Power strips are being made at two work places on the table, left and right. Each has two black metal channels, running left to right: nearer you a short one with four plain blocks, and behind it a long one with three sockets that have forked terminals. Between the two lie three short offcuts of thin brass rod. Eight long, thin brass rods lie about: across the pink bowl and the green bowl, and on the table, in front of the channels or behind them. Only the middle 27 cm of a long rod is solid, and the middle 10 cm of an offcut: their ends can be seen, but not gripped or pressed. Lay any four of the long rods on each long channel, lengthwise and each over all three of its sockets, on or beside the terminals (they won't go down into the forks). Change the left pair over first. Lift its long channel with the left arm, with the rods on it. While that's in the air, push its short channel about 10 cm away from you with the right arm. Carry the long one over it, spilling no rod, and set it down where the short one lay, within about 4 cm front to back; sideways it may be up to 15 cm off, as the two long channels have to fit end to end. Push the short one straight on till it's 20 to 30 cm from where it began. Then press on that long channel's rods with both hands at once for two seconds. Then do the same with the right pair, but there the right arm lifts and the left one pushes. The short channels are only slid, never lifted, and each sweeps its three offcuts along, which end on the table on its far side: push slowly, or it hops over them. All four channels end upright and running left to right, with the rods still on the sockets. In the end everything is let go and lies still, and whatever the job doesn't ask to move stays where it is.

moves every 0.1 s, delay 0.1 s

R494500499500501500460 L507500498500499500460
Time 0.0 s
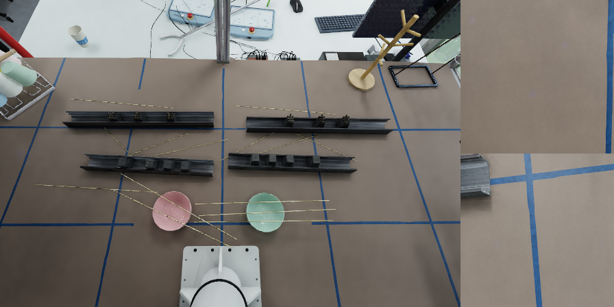C569 R707657319492600498599508494088 L278657302498598480600502498088

R487501497500502500460 L514501497500499500460
R468501493500504500460 L535501492501496500460
R451502489500507500490 L553502488501494500490
R430503485500511499460 L575503484502491501460
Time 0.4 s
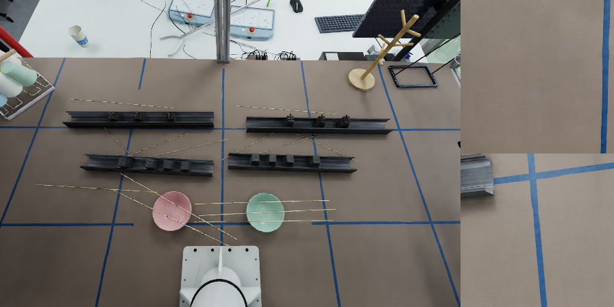C569 R704657319492600498599508492065 L281658301498598480600502499064

R413504482499515499467 L591503480502488501468
R402505479499519499476 L603504477502485501476
R396505477499521499477 L609504475503483501476
R392505476499524499490 L613504474503481501491
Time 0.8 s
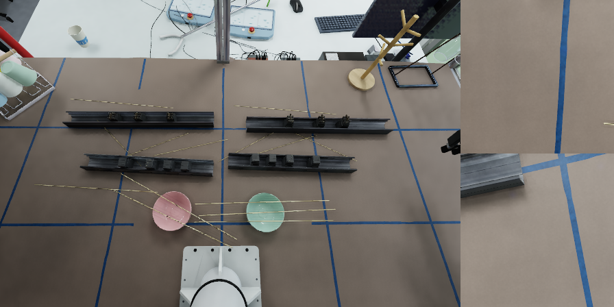C569 R685658315493600499598507481029 L301659297499598482600503509029

R391504476500525499500 L614503473503480501500
R390504476500527499500 L615503473504478501500
R390504476500528499500 L615503473504477502500
R390504475499530499500 L615503473504476502500
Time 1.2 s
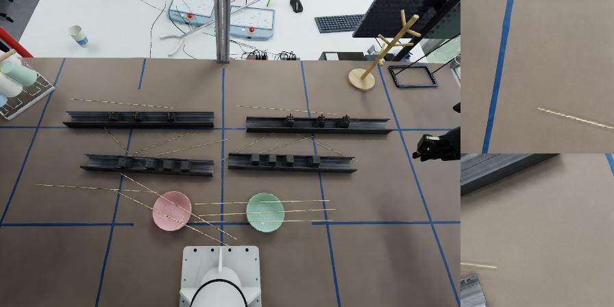C569 R659659309494600500592506461024 L328660292500599484597504525024

R390504475499531499500 L615503473504475502500
R389504475499532499500 L615504473504475501500
R389504476499532499500 L615504473504475501500
R389505476499532498500 L615504473504474501500
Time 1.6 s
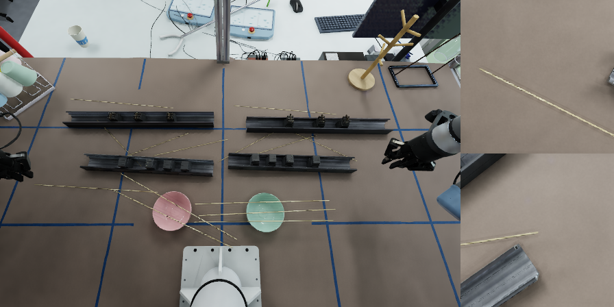C569 R633660303495600500579504439024 L356661286501599488589505545024

R389505476499532498500 L616503473505474501500
R389505476499532498500 L616503473505474501500
R389504475499532498500 L616503473505474501500
R389504475500531499500 L616503473504475501500
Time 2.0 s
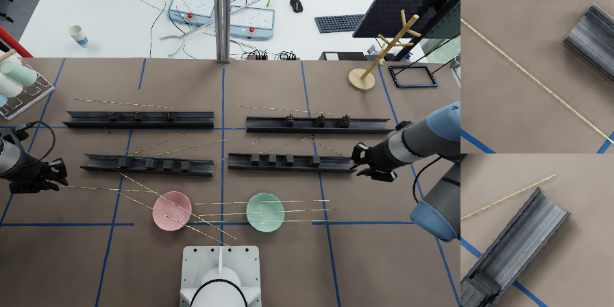C569 R606662297497600500560502420024 L383662280501600492578504563024

R390504475500530499500 L616503472504476502500
R390504475500529499500 L615503472504477502500
R390504475499528499500 L615503472504477501500
R389504475499527499500 L615503472504479501500
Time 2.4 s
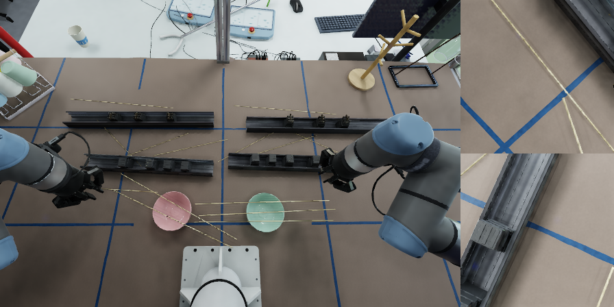C569 R580663291498600501538502408024 L411663274501600495563503577024

R390504475499525499500 L615503472503480501500
R396504477499522499500 L610503473503482501500
R402504478499519499500 L604503475502484501500
R415503481500515499500 L590502478502487501500
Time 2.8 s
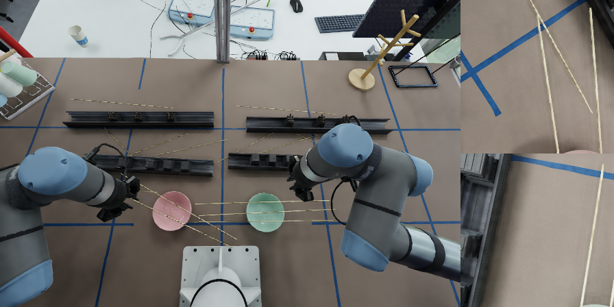C569 R554664285499600500518500402024 L438664268500600498549501587024

R427503484500512499500 L578502481502490501500
R445502488500509499500 L559501485501493500500
R459501491500506499500 L544501489501495500500
R474501494500504499500 L528500493501497500500
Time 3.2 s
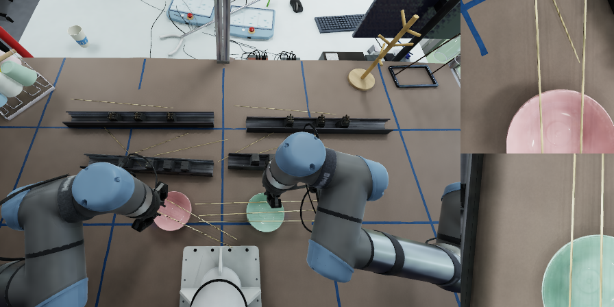C569 R536665281499600500507500400024 L458665264500600500541500591024

R485501496 L517500496
R492501498 L509500498
R496500499 L504500499
L502500499
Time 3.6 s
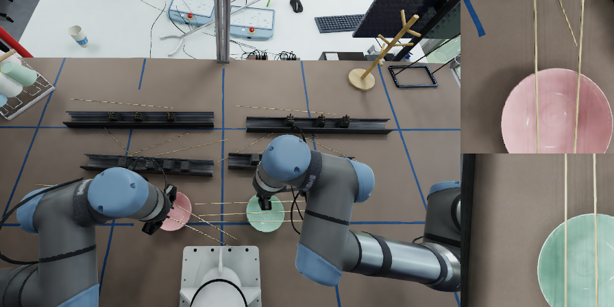C569 R531665280500600500505500400024 L463665263500600500539500592024

hold
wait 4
R496506498 L499506500
R492511496 L497512499
R479526491 L494529497499499500500
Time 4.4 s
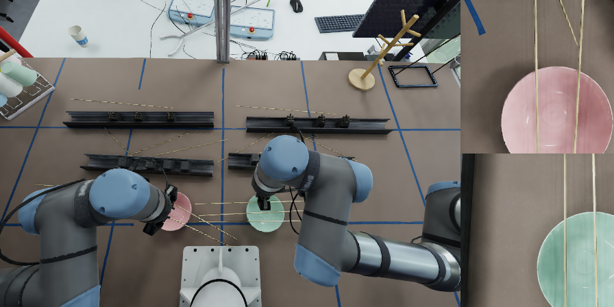C569 R530665279500600500504500400024 L463665263499600501539500592024

R468539486 L490544495
R463552484 L490556494
R461561483 L490564494
R470560486 L492561495
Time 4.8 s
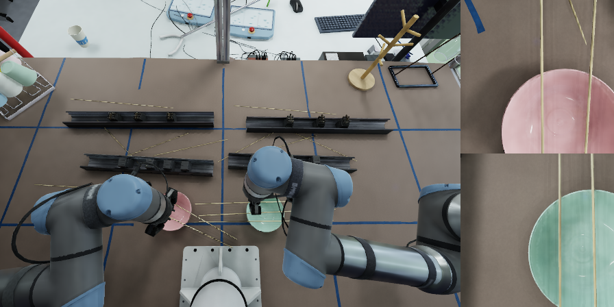C569 R524673277500600500504500400024 L462674262499600500538500592024

R480557490 L494555497
R489546494 L496542498
R494535497 L498532499
R498523499 L499520500
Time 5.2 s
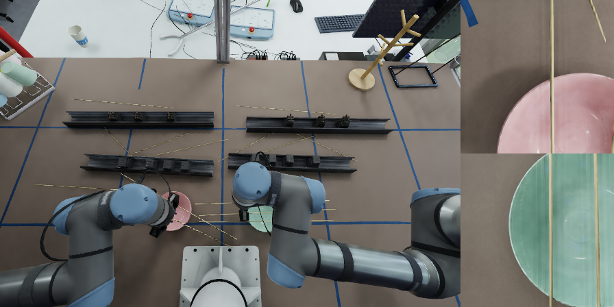C569 R518687274500600500504500400024 L460688261499600500538500592024

R500514499 L499512500
R501508500 L500506500
R501504500 L500503500
R501502500
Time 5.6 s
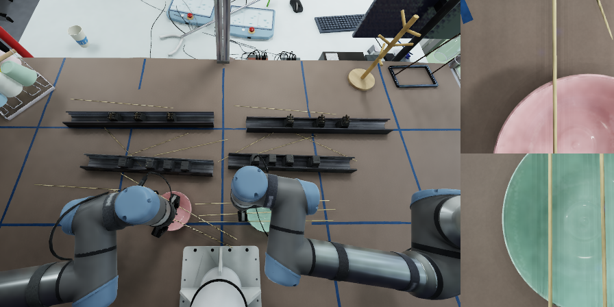C569 R517691274500600500504500400024 L460691261499600500538501592024

hold
hold
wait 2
R500500500500500500476 L499500500500499500476
R500500500500500500476 L499500500500499500476
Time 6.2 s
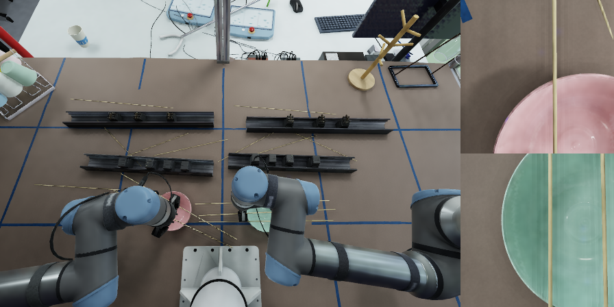C569 R518692274500600500504500400024 L460692261499600500538500592024

R500500500500500500476 L500500500500499500476
hold
R500492500500500500491 L500492500500500500491
R500485500 L500484500
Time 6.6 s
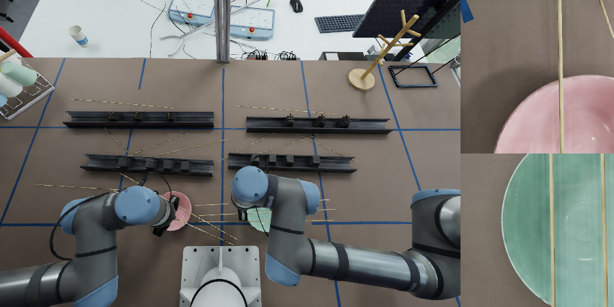C569 R518692274500600500504500400002 L460692261499600500537500593003

R500471500 L500471500
R499459500 L500459501
R499459501 L500460501
R499464501 L500464500
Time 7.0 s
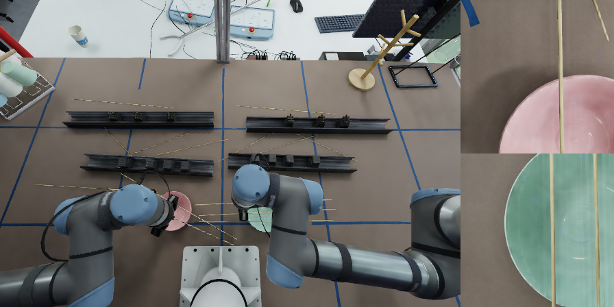C569 R518686273501600500504500400002 L460686261499600500537500593003

R499474501 L500475500
R499484501 L500484500
R499490501 L500491500
R499494501 L501495501
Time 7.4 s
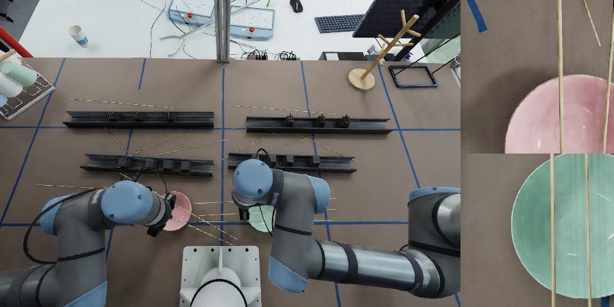C569 R518680273501600500504500400002 L460679261499600500537500593003

R499496500 L501498501
R499497500 L501499501
R499498500 L500501500
hold
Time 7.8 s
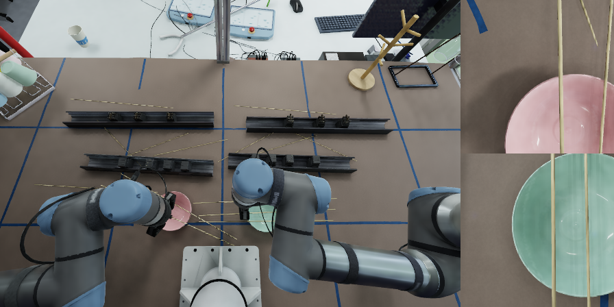C569 R518679273500600500504500400002 L460678261499600500538500593003

hold
hold
hold
hold
hold
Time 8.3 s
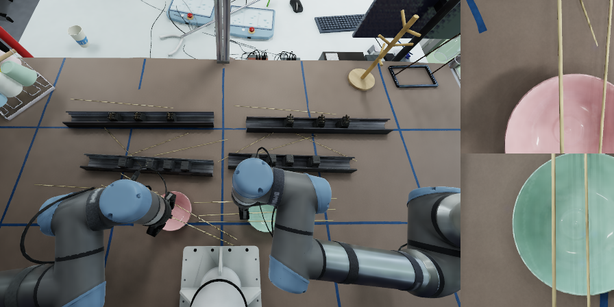C569 R518678274500600500504500400002 L460678261500600500538500593003

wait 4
R504500506 L498499506
R509500511 L496499512
R522500527 L490499531500498500498
R534500541 L485498547500497500498
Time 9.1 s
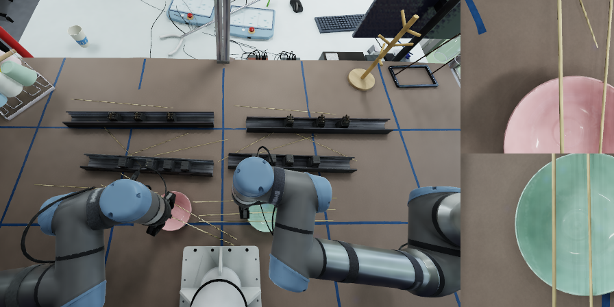C569 R518678275500600500504500400002 L460679262499600500538500593003

R547499558500501500498 L478498567500494500498
R558498571 L473497582500492500498
R565498580500502500498 L469497593500490500498
R569498585 L467496600500489500498
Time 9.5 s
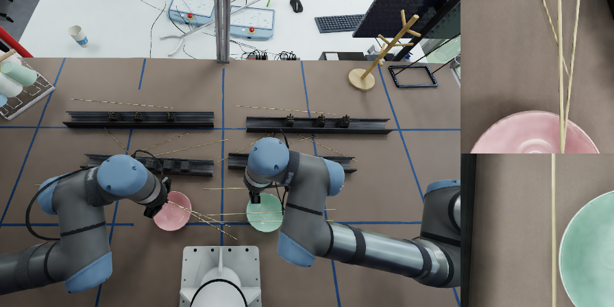C569 R528678287500600500504500400002 L455678276499600500533501594003

R572497588 L465496603500488499498
R573497589500502500498 L465496605500487499498
R573497590 L464495606501487499498
R574497590 L464495606501486500498
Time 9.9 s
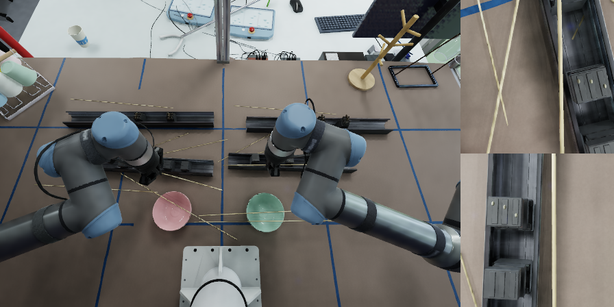C569 R544678308500600500503500400002 L446678300499600500524501597003

R574497590499502500498 L464495606501486500498
R574497590 L464495606500487500498
R570497585 L464495606500487500498
R566497581500502500498 L464495606500488499498
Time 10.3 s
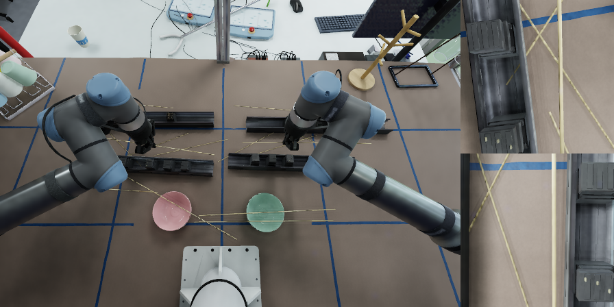C569 R561677330500600500501500400002 L437678325499600500512500599003

R556497570 L466495600500489499498
R549497561 L468495594500490499498
R537497546 L473495581500493500498
R527498534 L477496569500494500498
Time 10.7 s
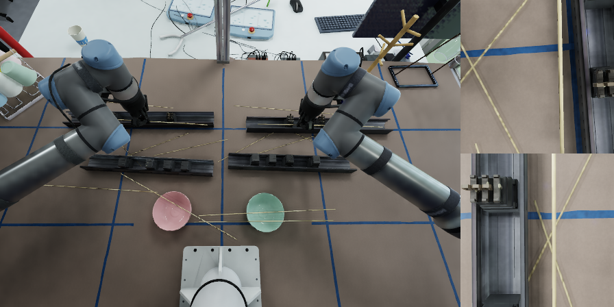C569 R575677348500600500500500400002 L429677349499600500503500600003

R517498522 L483496553500496500498
R510499513 L487497539
R505499507 L492497525
R502499503 L496497515
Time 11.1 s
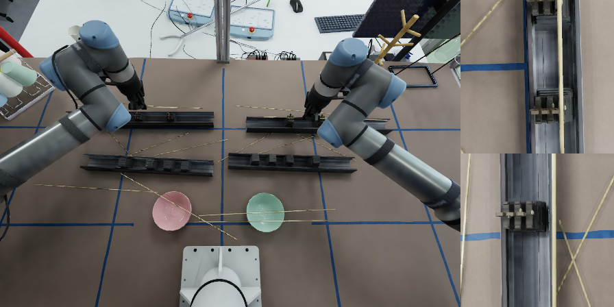C569 R580676355500600500500500400002 L424677362499600500499500600003

R501499502 L498498509
L499498505
L500498503
hold
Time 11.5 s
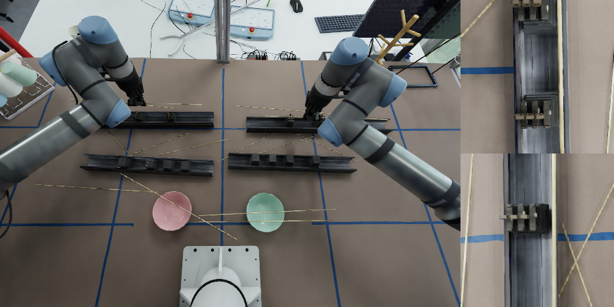C569 R581676355500600500500500400002 L423676365499600500498500600003

hold
hold
hold
hold
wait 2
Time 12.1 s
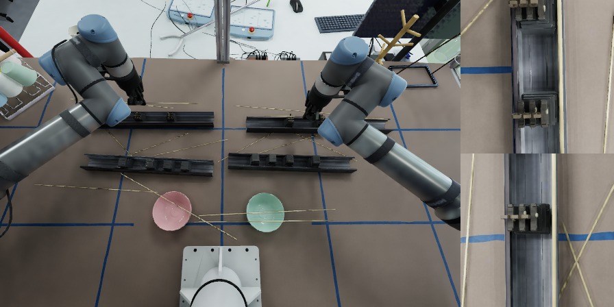C569 R581676355500600500500500400002 L423676366499600500499500600003

L499501498
L499502499
L499502499
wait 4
R498505501 L500505500
R497510503 L499510499
R495524505500499500498 L498524499
R494536506 L496535498
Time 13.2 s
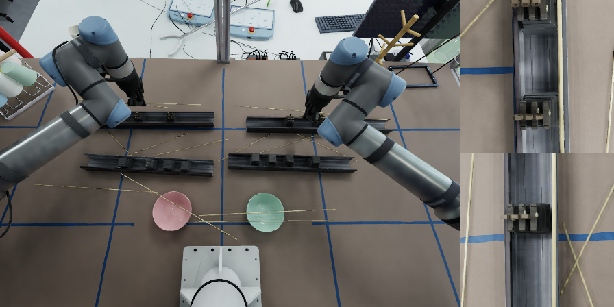C569 R581677356500600500500500400002 L423677365499600500498500600003

R495541505 L496540498
R497542503 L496541498
R498535502 L497534498
R499527501 L498526499
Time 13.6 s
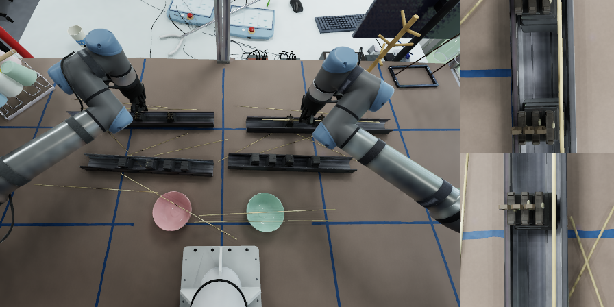C569 R580686357500600500500500400002 L422686365499600500498500600003

R499518501 L499517499
R499510500 L500510499
R499506500 L500505500
R499503500 L501502500
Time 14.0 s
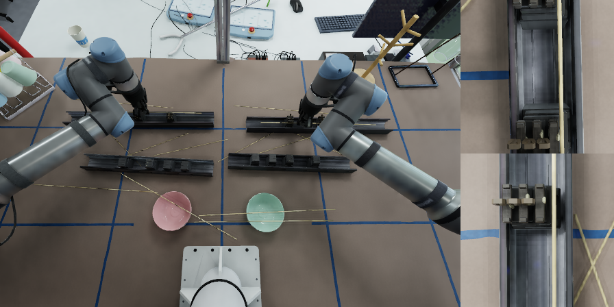C569 R580691357500600500500500400002 L421691365499600500498500600003

hold
hold
hold
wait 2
R500500500500500500517 L500499500500500500517
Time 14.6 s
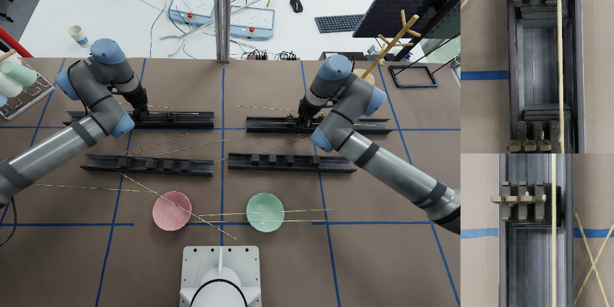C569 R579691357500600500501500400002 L421692364499600500498500600003

R500500500500500500517 L500499500500500500517
R500493500500500500517 L500492500500500500517
R500487500500499500517 L500486500500500500517
R500471500 L500470500500502500500
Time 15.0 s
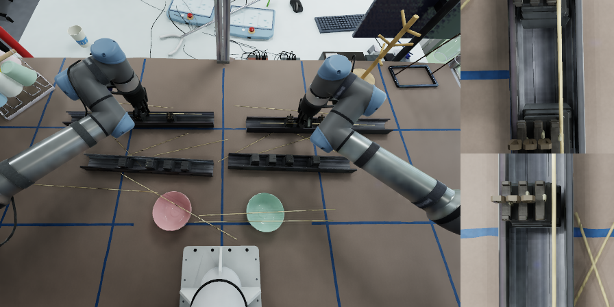C569 R579691357500600500501500400017 L422691364499600500498500600018

R500457500 L500455500
R496453491 L504453489500504500500
R492453482 L509455479500505500500
R483465461 L520467458500507500500
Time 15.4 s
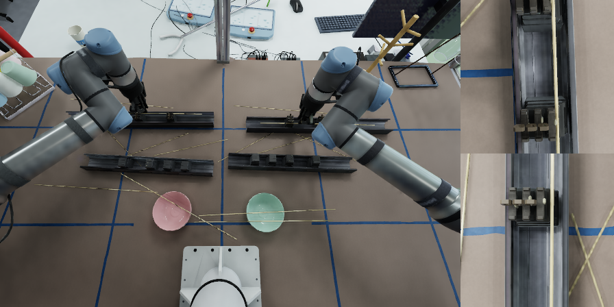C569 R578683356500600500501500400019 L422682364499600500500500600020

R477476444 L530478441500508500500
R469485426500499500500 L540488424500510500500
R463491415 L546493413500511500500
R460493408500498500500 L549496407500512500500
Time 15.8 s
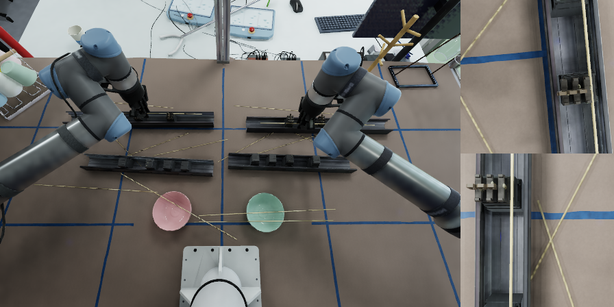C569 R573676345500600500502500400019 L429676352499600500507500600020

R458495404 L551497403500513500500
R457495402 L551497402500514500500
R457495401499498500500 L552497401500514500500
R457495401 L552497401500514500500
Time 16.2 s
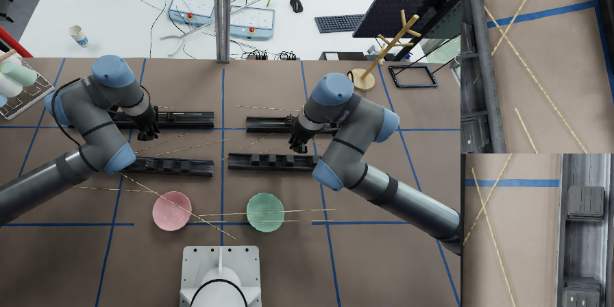C569 R563675322500600500503500400019 L442675329499600500518500598020

R457495401 L552497401500514500500
R457495401500498500500 L552497401500514500500
R457495402 L552497401500513500500
R460495408 L552497401500513500500
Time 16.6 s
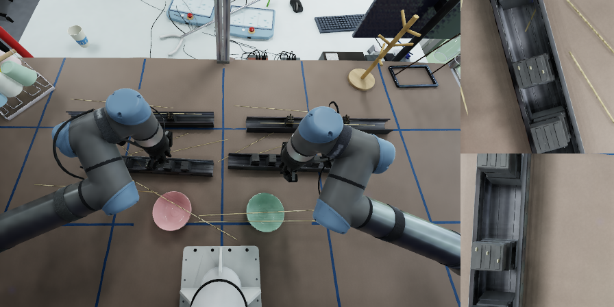C569 R552674298500600500505500400019 L456674306499600500529500596020

R462495414 L552497401500512500500
R468496426 L550497406500511500500
R473496437 L547497411500509500500
R479497452 L541498424500507500500
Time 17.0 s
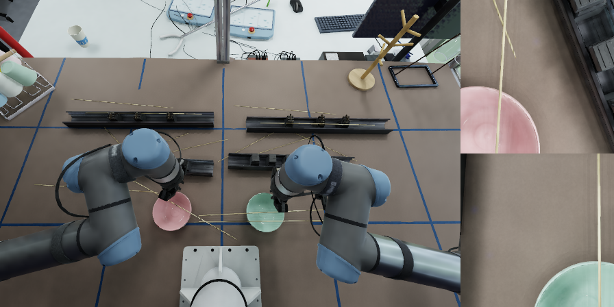C569 R543673277500600500506500400019 L469673282499600500539500592020

R485497465 L535498434500506500500
R491498478 L526498450500504500500
R495499487 L519499463
R497499493 L512499477
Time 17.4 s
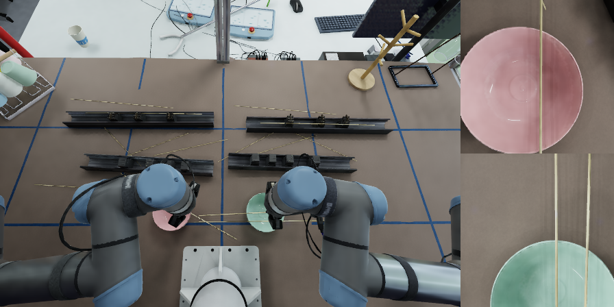C569 R539673267500600500506500400019 L478673266499600500544500590020

R499499497 L507500486
L504500493
L502500496
hold
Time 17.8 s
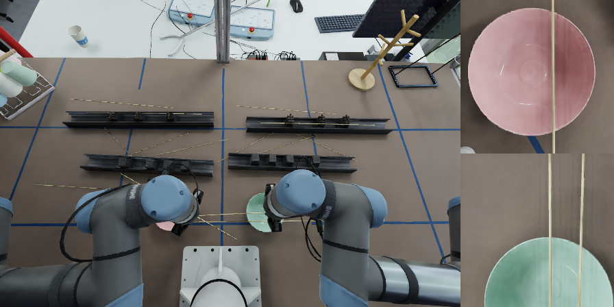C569 R538673266500600500506500400019 L480672262499600500545500589020

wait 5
R498507500 L500508501
R497514500 L500514501
R493531499 L501532500500501500500
R490546499 L501547500
